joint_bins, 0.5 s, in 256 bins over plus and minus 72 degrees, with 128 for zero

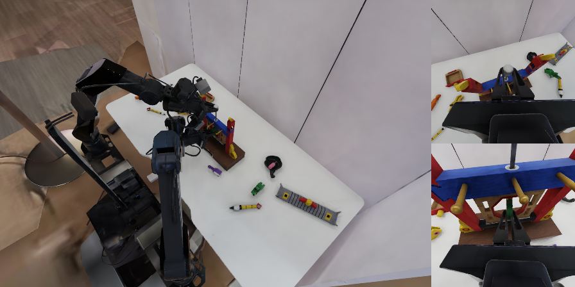R joints 54 140 -72 -34 -58 31, 411 -1 111, 95 -15 -29, -16 -99 -1, 10. L joints -46 119 -87 -1 24 -14, 422 -3 256, 83 -27 -49, -31 -95 0, 18. Camera 30 -471 900, 37 43 -82, 76 -65 0

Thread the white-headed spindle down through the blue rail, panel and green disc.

128 128 128 128 128 128 63 128 128 129 127 128 128 0
